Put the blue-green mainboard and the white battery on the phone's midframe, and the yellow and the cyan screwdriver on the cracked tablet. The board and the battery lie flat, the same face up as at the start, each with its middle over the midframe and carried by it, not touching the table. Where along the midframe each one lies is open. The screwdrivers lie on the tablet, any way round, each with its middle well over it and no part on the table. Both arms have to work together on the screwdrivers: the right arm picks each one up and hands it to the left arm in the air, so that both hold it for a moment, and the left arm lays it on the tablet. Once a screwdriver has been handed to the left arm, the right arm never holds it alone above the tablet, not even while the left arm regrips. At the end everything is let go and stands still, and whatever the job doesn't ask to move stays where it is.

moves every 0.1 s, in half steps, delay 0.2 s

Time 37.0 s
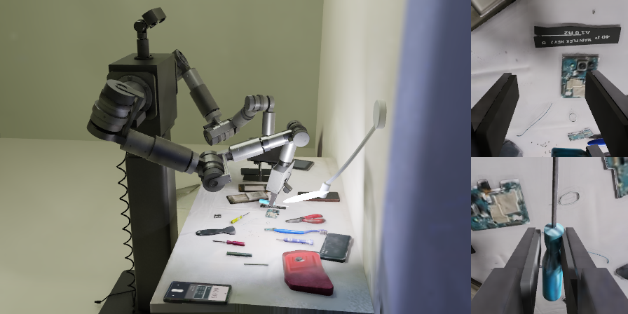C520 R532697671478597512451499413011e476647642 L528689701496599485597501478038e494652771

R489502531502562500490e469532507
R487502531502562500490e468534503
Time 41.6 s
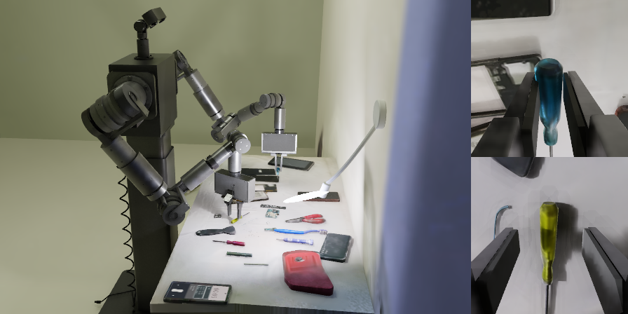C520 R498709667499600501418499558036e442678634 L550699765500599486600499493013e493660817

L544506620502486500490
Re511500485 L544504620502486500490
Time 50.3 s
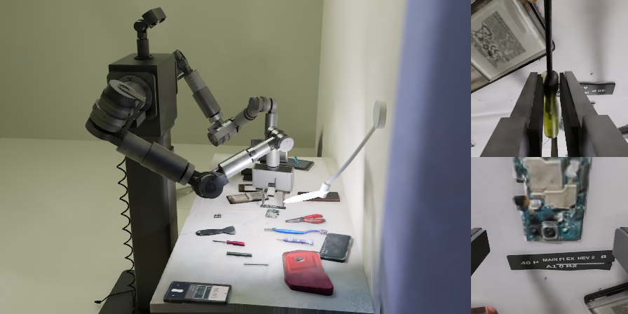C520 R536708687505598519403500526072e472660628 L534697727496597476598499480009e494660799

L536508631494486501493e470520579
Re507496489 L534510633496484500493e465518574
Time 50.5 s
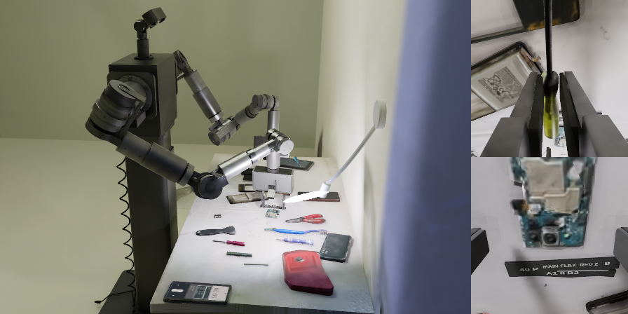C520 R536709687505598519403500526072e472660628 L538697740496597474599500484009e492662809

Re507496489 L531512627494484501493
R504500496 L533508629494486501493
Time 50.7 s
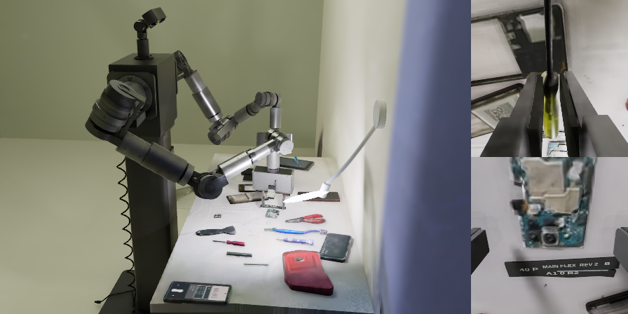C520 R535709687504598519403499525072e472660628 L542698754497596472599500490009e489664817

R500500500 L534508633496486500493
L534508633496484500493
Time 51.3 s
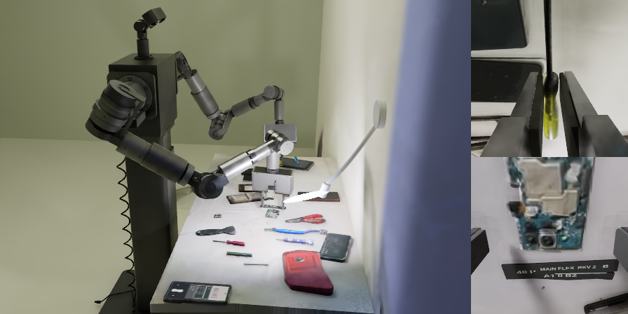C520 R536709687504598519403499525072e472660627 L552700794502594465600500504009e482662839

L531512624498490500493
L528516616498492500493
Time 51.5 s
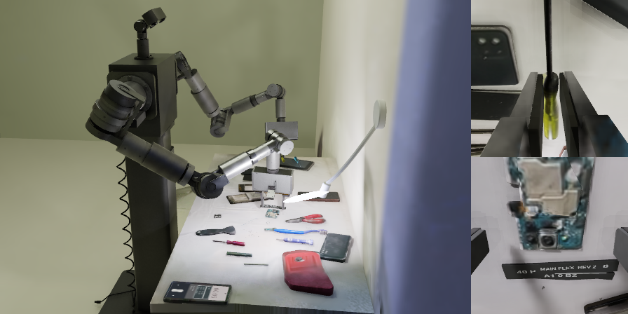C520 R536709687504598519403499525072e472660627 L555701808503593464600500508009e481659844

L518522579
L510524543e500496502
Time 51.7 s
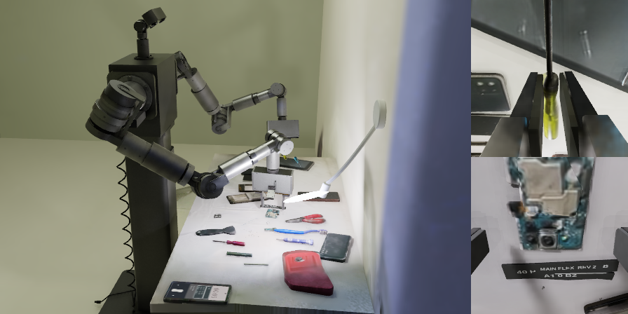C520 R536709687504598519403499525072e472660627 L559703820504593463599500511009e480657849

L504514516e501502494
hold
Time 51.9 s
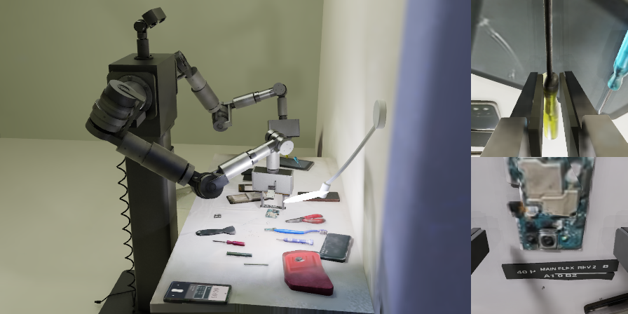C520 R536709687504598519403499525072e472660627 L560706825504593463599500512009e480655850

hold
hold
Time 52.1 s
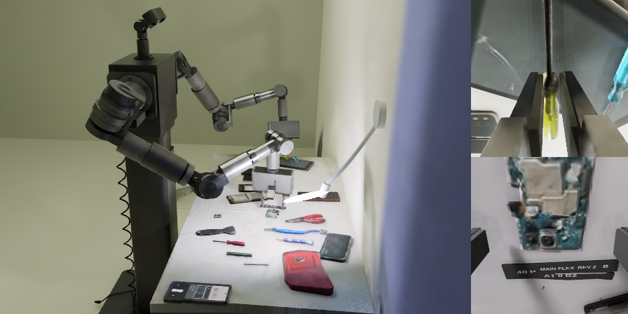C520 R536709687504598519403499525072e472660627 L560706826504593463599500512009e480656850

R502510502 L502506500
R504522502 L502512502
R502526500 L500518502
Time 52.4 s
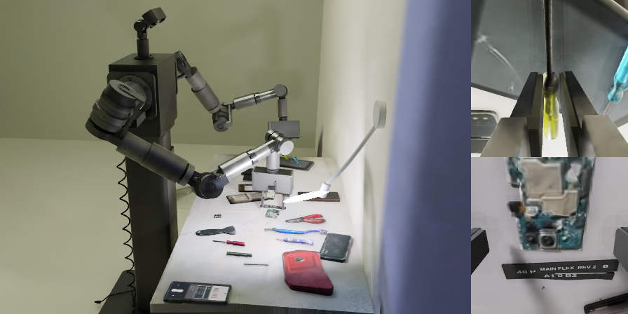C520 R536710687505598519403500525072e472660627 L560706825505593463599500512009e480656850

R500526500 L500524502
R498516500 L498520500
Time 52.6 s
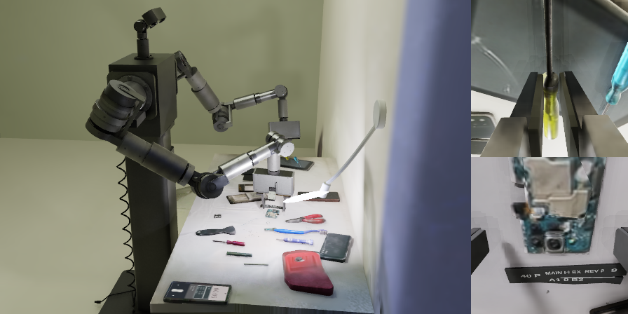C520 R537712687505598519403500525072e472660627 L561708826505593463599500512009e480656849

R498504500 L498516500
L498510500500500500515
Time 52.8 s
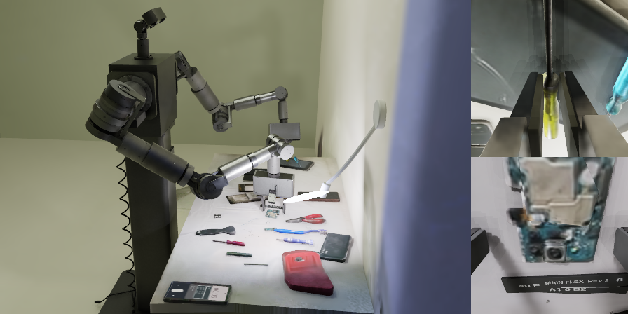C520 R537714687505598519403500525072e472661627 L561710826505593463599500512009e480656849

L498502500500500500515
L500500500500500500505
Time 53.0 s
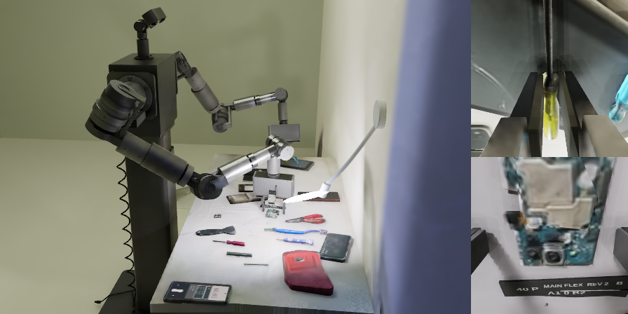C520 R537714687505598519403500525072e471661627 L560711826505593463599500512017e479657849

hold
hold
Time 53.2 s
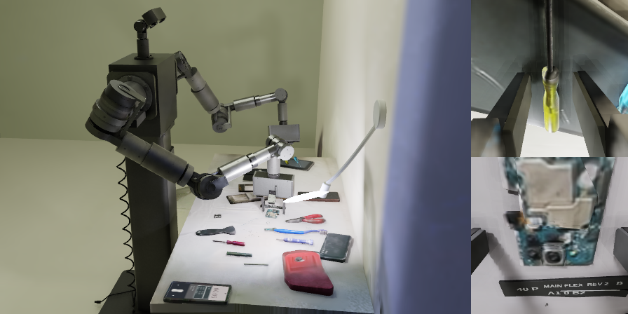C520 R537714687505598519403500525072e471661627 L560711826505593463599500512023e479657849

hold
R500502500
R500502500
R500504500
R500504500
R500504500
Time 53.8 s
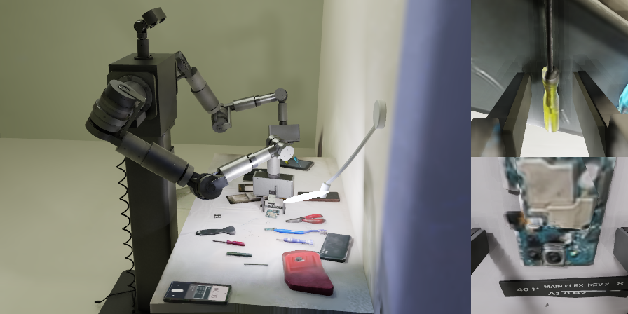C520 R537714687505598519403500525072e471661627 L560711826505593463599500512023e479657849

R500504500
R500504500
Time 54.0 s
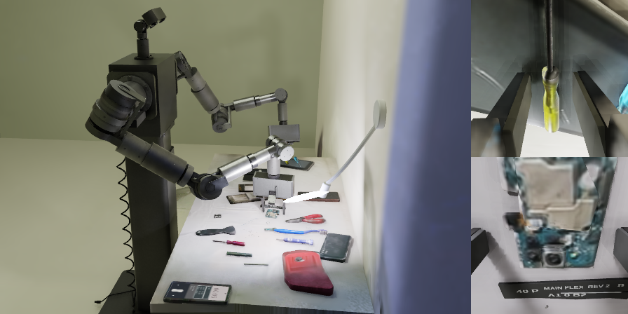C520 R537715687505598519403500525072e471661627 L560711826505593463599500512023e479657849

R500500500
hold
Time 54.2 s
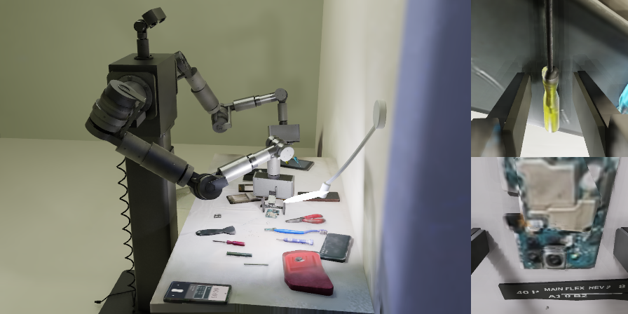C520 R537715687505598519403500526072e471661627 L560711826505593463599500512023e479657849

R500500500
hold
R500500500500500500463
R500500500500500500463
R500498500500500500483
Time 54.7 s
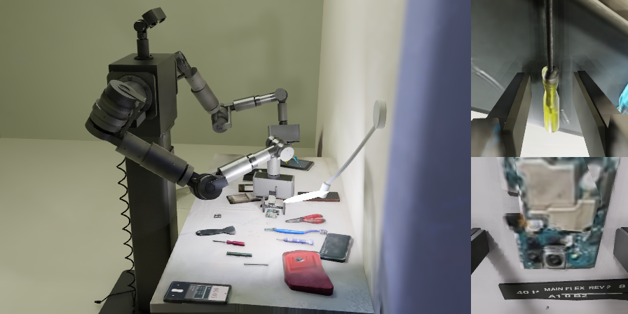C520 R537715687505598519403500526052e471661627 L560711826505593463599500512023e479657849

R500500500500500500485
R500500500500500500485
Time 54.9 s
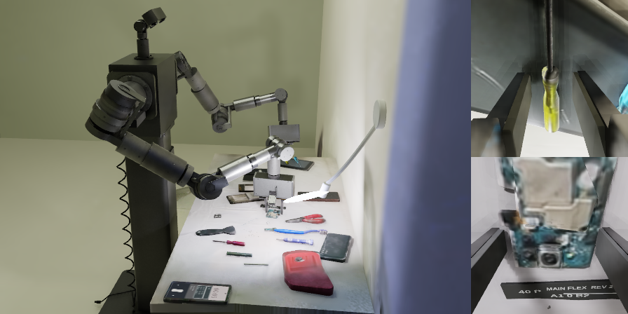C520 R537715687505598519403500526051e471661627 L560711826505593463599500512023e479657849

R500500500500500500485
R500482500 L500482500
R498464500 L500462500
R472454525500492500490 L498436516500500500530
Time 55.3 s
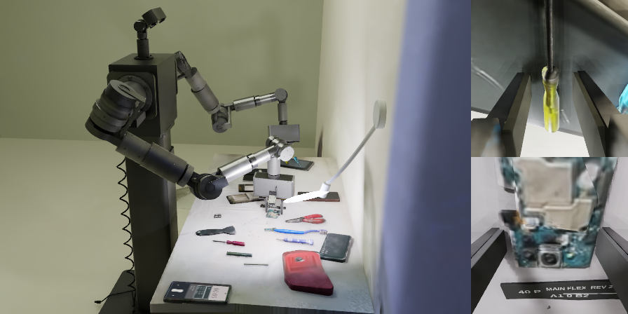C520 R536714687504598519403499525051e472661627 L560710826505593463599500512023e480656849

R445446548500484500490 L493416531500500500530
R423464570502470498490 L496434537502500498538
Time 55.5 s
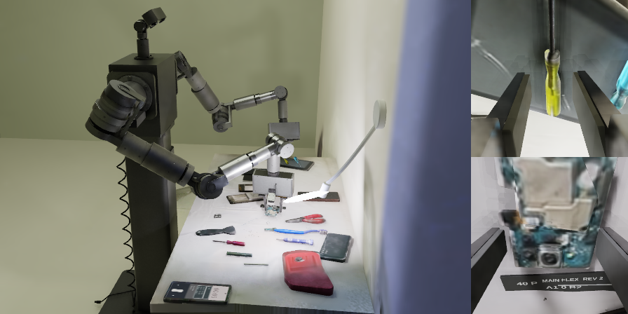C520 R532708689503598518402499522051e472660629 L559702827503593462599501511048e481654851

R410488582502458498490 L498460536502500498527
R402502582500456500490 L498482520500500500508
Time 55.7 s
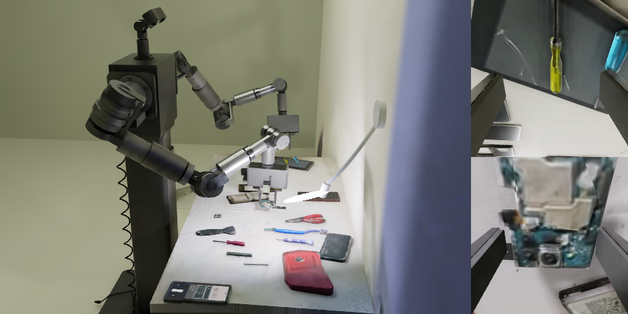C520 R527704695503598519401500513051e470661631 L559696830504593463599500511072e481652853

R402506582500456500490 L501494508
R407512578500462502490
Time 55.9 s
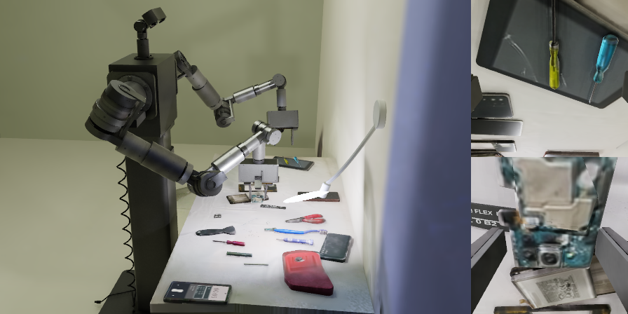C520 R516705703500598519400500496051e468662635 L558694833504593463599500512080e481651854

R413516571500470502490
R443522548500484500490
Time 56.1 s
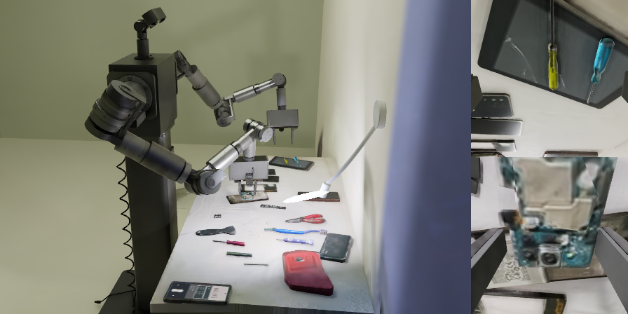C520 R506705712497598519402500481051e465663639 L559694833504593463599500512080e481650855

R470526525e496506498
R487516509e505500491
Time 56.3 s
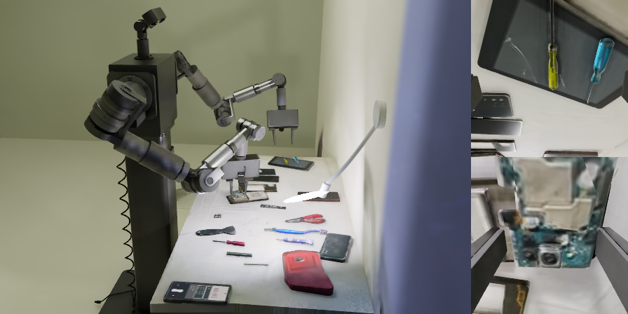C520 R499707718495598519403500474051e463663642 L559694833504593463599500512080e481650855

R500506496
hold
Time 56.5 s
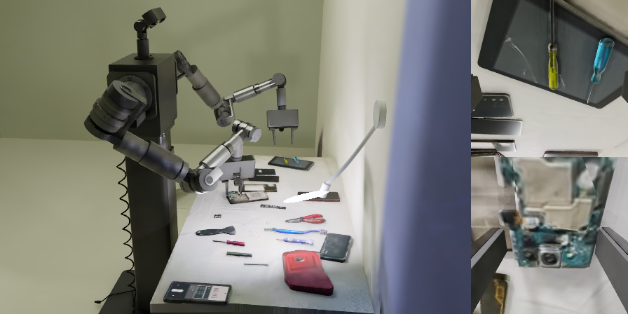C520 R497710719494598519404499474051e462664642 L559694833504593463599500512080e481650855

hold
hold
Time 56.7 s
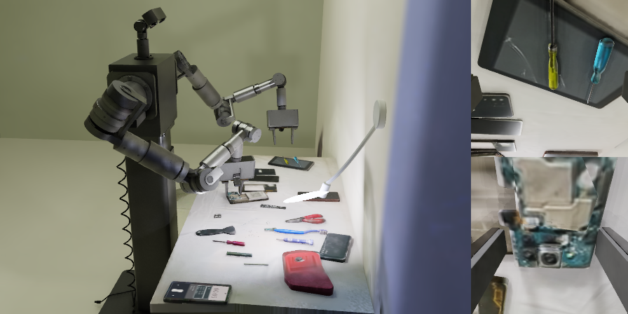C520 R497710719494598519403499474051e462664642 L559694833504593463599500512080e481650855

hold
R500504502
R500510502
R500512500
R500512500
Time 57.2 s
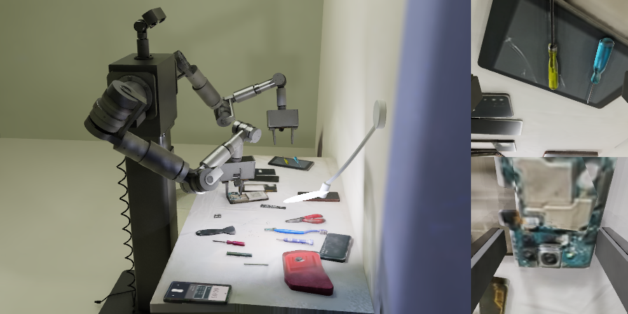C520 R497710719495598519403500474051e462664642 L559694833504593463599500512080e481650855

R500508500500500500514e515496486
R500502500500500500511e518492484
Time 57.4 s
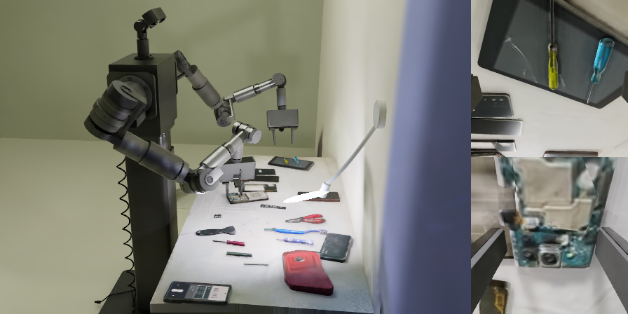C520 R498712719495598519403500474051e463664641 L559694833504593463599500512080e481650855

R504502496
hold
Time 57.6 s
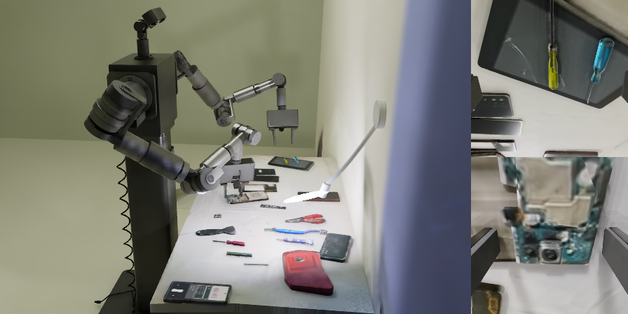C520 R497712719494598519404500474062e463664640 L559694833504593463599500512080e481650855

hold
hold
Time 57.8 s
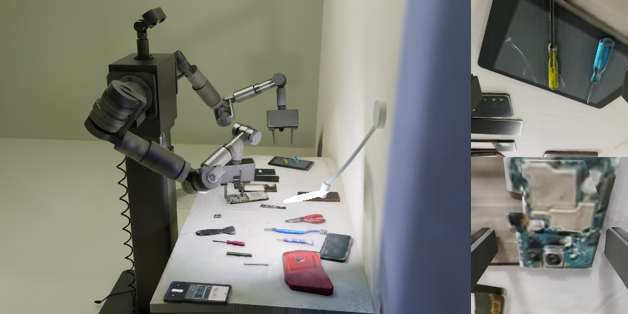C520 R497713719495598519404500474062e464663640 L559694833504593463599500512080e481650855

R500480500
R500462500
R497434488500500500509
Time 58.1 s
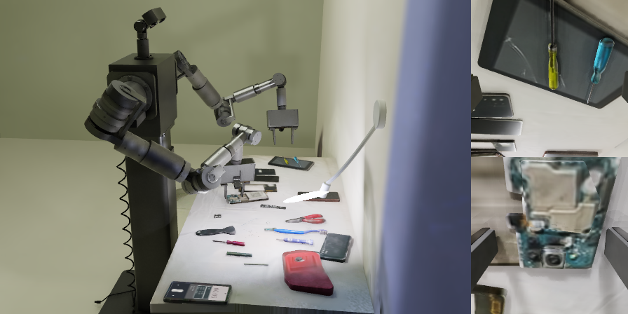C520 R497712719494598518403499474062e465663640 L559694833504593463599500512080e481650855

R489414475500500500509
R489436471502500498511
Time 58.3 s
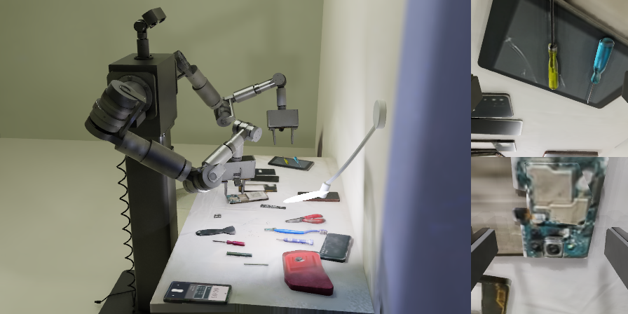C520 R496705717494598518403499474068e466662640 L559694833504593463599500512080e481650855

R489464471502500498509
R494484482
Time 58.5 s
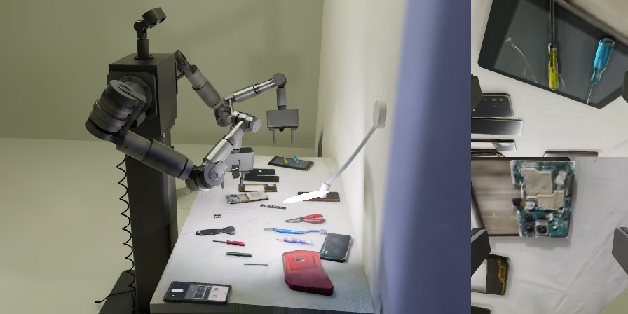C520 R495697715495598519404500474077e468661639 L559694833504593463599500512080e481650855

R502498496
hold
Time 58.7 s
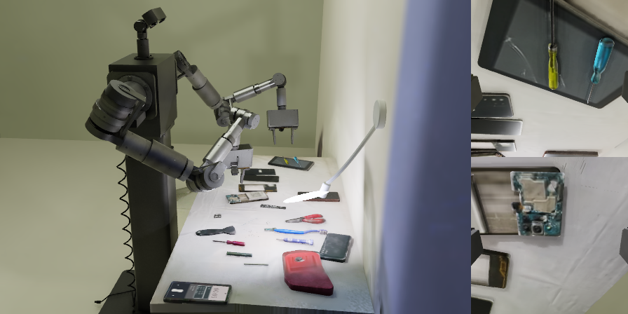C520 R494695712495598519404500474079e468661637 L559694833504593463599500512080e481650855

hold
hold
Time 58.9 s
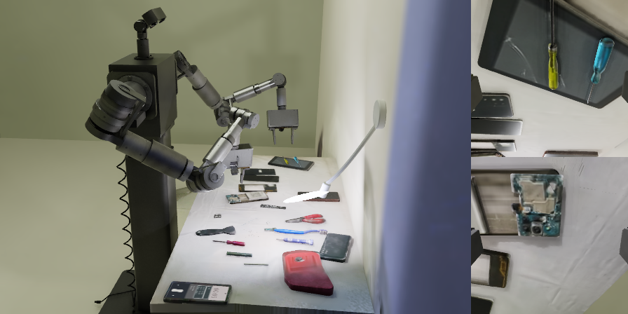C520 R495695712495598519403500474079e468661637 L559694833504593463599500512080e481650855

hold
hold
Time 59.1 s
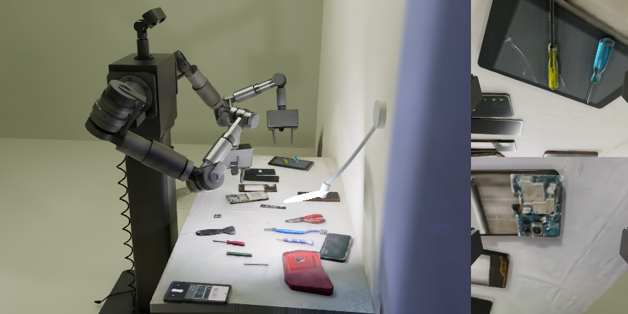C520 R495695712495598519403500474079e468661637 L559694833504593463599500512080e481650855

hold
hold
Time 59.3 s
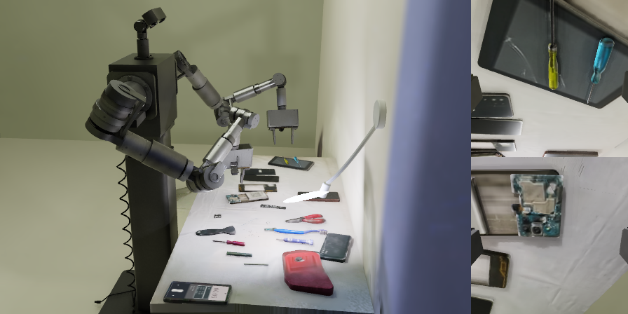C520 R495695712495598519403500474079e468661637 L559694833504593463599500512080e481650855

hold
hold
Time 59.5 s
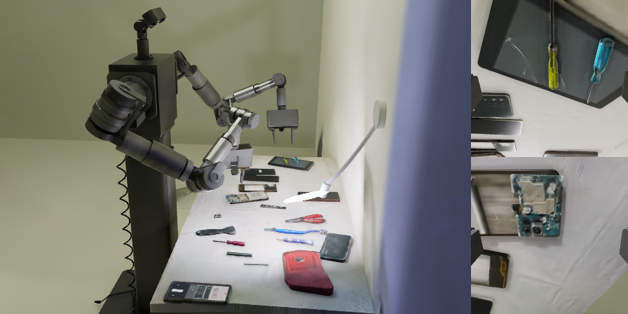C520 R495695712495598519403500474079e468661637 L559694833504593463599500512080e481650855

hold
hold
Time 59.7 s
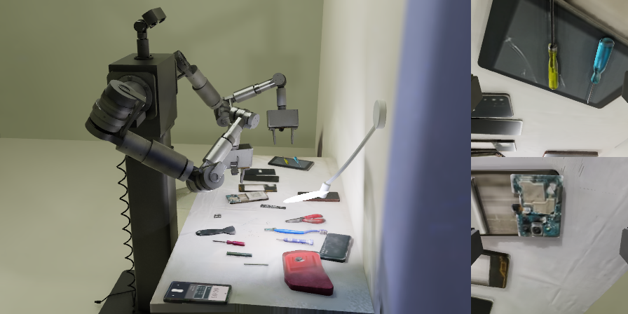C520 R495695712495598519403500474079e468661637 L559694833504593463599500512080e482650855

hold
hold
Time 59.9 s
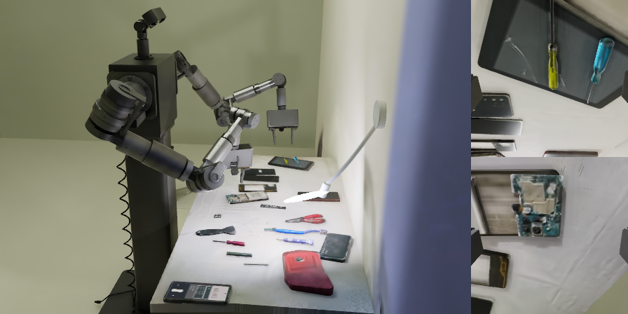C520 R495695712495598519403500474079e468661637 L559694833504593463599500512080e482650855

done
